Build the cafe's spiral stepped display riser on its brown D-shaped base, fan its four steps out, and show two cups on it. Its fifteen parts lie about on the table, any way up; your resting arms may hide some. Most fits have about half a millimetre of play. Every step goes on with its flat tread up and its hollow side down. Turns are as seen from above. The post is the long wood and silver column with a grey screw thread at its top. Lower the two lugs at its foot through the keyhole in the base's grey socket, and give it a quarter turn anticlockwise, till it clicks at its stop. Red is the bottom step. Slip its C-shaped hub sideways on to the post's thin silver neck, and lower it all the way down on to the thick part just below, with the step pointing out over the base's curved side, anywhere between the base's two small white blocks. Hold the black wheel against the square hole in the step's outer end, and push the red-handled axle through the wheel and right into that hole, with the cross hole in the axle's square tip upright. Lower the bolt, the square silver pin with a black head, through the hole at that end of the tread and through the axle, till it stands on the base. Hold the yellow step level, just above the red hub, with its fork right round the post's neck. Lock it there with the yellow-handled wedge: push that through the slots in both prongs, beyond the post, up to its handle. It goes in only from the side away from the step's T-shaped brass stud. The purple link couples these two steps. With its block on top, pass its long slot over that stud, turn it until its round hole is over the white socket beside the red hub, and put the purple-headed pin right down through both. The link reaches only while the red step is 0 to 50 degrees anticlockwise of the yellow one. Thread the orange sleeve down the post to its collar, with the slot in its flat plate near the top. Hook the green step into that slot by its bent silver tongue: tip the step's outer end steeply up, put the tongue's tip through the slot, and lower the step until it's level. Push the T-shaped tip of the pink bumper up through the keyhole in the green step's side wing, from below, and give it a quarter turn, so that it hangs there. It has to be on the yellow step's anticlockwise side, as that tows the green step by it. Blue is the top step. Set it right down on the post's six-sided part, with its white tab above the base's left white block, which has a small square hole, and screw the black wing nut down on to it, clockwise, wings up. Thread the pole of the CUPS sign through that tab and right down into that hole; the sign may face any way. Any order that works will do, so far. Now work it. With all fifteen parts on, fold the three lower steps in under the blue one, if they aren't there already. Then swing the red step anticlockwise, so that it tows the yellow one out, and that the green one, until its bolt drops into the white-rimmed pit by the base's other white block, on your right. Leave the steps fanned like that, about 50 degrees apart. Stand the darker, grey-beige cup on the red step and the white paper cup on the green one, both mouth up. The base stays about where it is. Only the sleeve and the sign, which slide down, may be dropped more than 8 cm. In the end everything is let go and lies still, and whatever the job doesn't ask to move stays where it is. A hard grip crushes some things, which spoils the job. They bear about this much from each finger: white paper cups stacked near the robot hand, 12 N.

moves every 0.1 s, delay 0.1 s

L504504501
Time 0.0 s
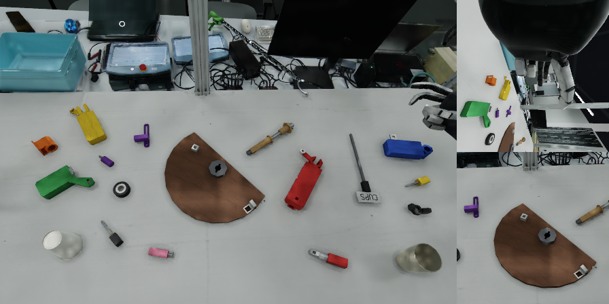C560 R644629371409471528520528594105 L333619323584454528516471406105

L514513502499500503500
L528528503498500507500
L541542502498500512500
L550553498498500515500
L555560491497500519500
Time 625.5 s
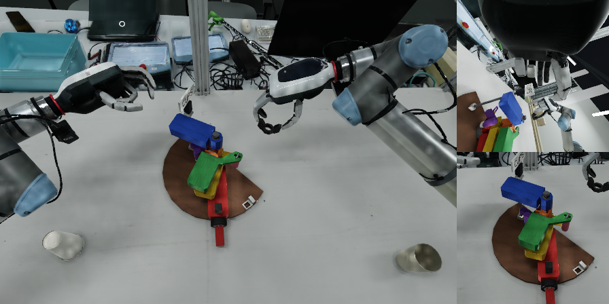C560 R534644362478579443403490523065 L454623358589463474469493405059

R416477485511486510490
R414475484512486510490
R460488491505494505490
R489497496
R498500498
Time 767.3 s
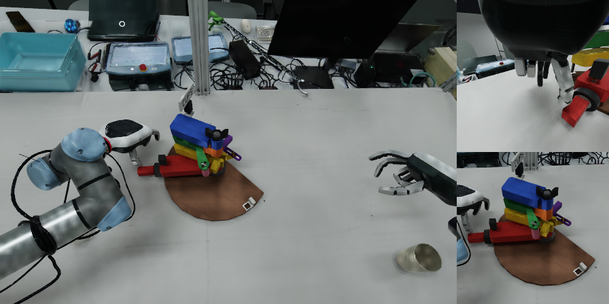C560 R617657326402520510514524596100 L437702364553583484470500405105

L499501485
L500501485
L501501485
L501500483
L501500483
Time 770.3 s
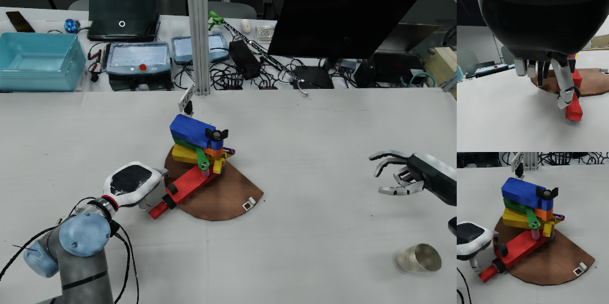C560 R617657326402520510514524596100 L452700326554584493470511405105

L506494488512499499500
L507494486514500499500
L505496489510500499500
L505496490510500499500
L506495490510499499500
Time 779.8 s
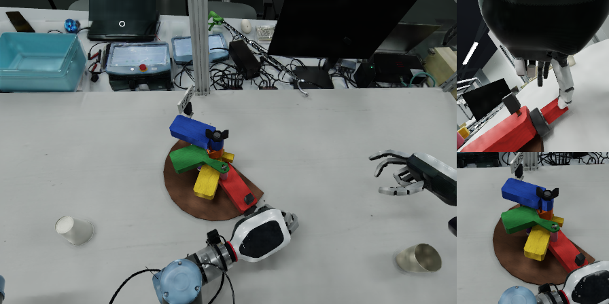C560 R617657326402520510514524596100 L546696300545589507417545466105

L501499504
L501500504
L500500504
L499499503
L499499503
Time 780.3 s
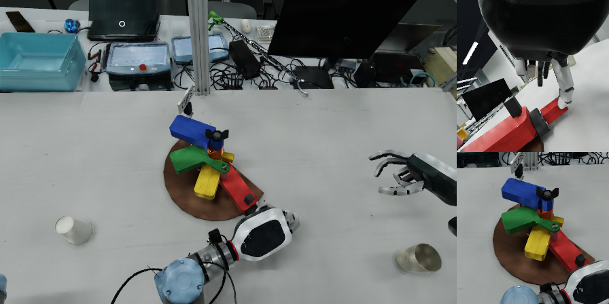C560 R617657326402520510514524596100 L547696301545589507417545466105

L499499503
L499500502
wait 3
L500500501
L501500501
L502500502
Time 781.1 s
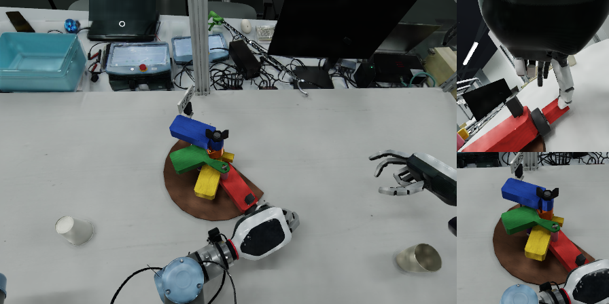C560 R617657326402520510514524596100 L547696302545589507417545466105

L503500501
L503500502
L503499502
L504499502
L503499501
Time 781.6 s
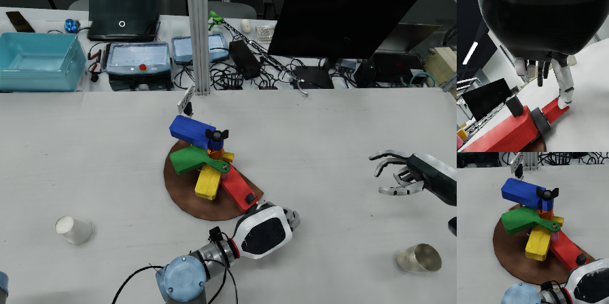C560 R617657326402520510514524596100 L547696303545589507417545466105

L503499501
L503499501
L504499502
L503499502
L503499502
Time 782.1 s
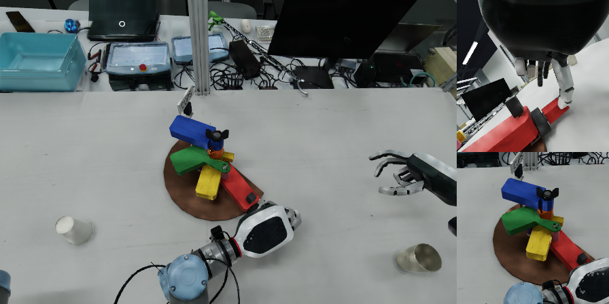C560 R617657326402520510514524596100 L548696303545589507417545466105

L503499501
L504499501
L504499501
L500500500
L500500500
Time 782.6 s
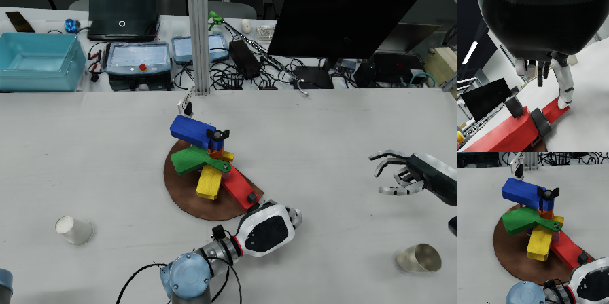C560 R617657326402520510514524596101 L549696304545589507417545466105

L499499499
hold
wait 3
L495490496
L490481492
L488465489498499500500
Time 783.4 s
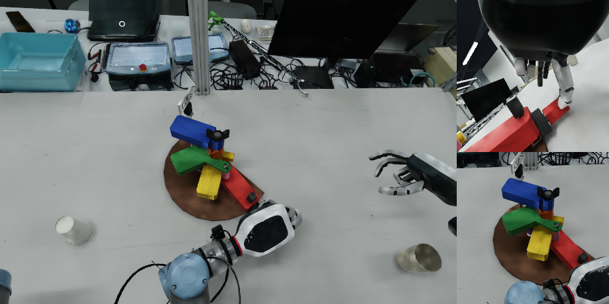C560 R617657326402520510514524596101 L548694303546589507418545466105

L490457489497498500500
L485451484493496498500
L479454478491495497500
L474455473488494496500
L474456473488494496500
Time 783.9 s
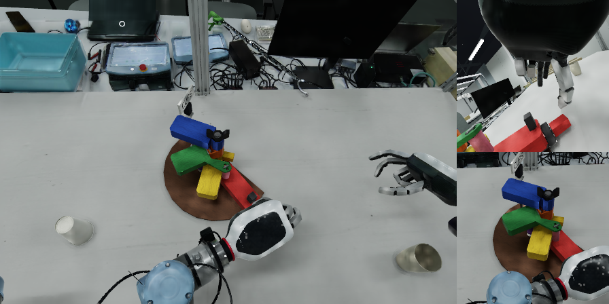C560 R617657326402520510514524596101 L541675297547588502421544458105

L474455473488494496500
L474455473488494496500
L474455474488494496500
L474454474488493496500
L475454474488493496500
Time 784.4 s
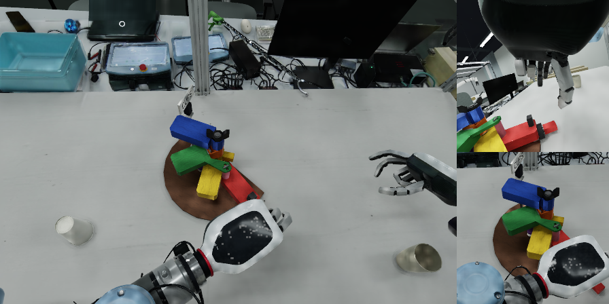C560 R617657326402520510514524596101 L528654286553584491428539443105

L475453474488493496500
L475454474488494496500
L475453474488494496500
L485470483492496497500
L494486492496498499500
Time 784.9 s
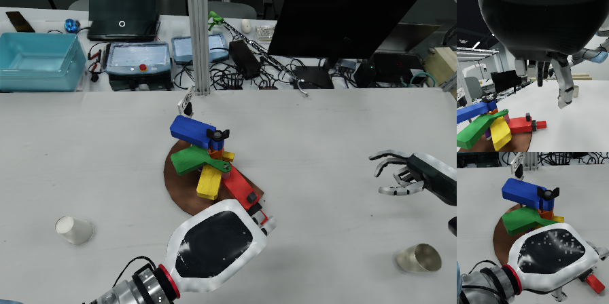C560 R617657326402520510514524596101 L517634275559579481437531429105

hold
hold
hold
L501501499
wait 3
L499502500
L495508503498499499500
L488516508496497497500
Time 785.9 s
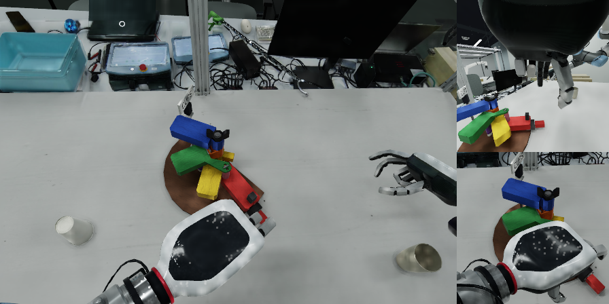C560 R617657326402520510514524596101 L516633273559578480437530428105

L479526515494495496500
L471533520492494496500
L463538524490492495500
L454542528489491494500
L444545531488489492500
